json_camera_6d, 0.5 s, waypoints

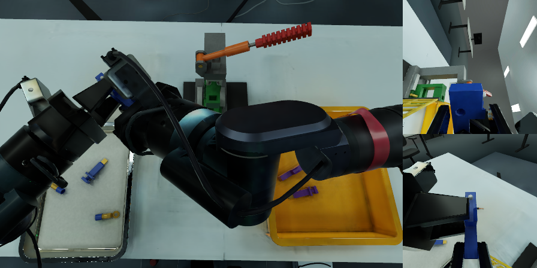R -121 -47 386, -71 -34 62, 63 -71 33, 14. L -160 -65 378, 63 -71 32, 13 -31 -94, 47. Camera 612, 1 -29 -96
{"right": {"position": [-0.121, -0.047, 0.386], "rotation": [-0.329, -0.620, -0.712, 0.627, -0.707, 0.326], "gripper": 0.014}, "left": {"position": [-0.160, -0.065, 0.378], "rotation": [-0.768, -0.633, 0.095, 0.135, -0.305, -0.943], "gripper": 0.047}}

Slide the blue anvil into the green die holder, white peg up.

{"right": {"position": [-0.121, -0.047, 0.387], "rotation": [-0.336, -0.619, -0.710, 0.622, -0.712, 0.326], "gripper": 0.000}, "left": {"position": [-0.168, -0.056, 0.375], "rotation": [-0.767, -0.633, 0.099, 0.134, -0.310, -0.941], "gripper": 0.048}}
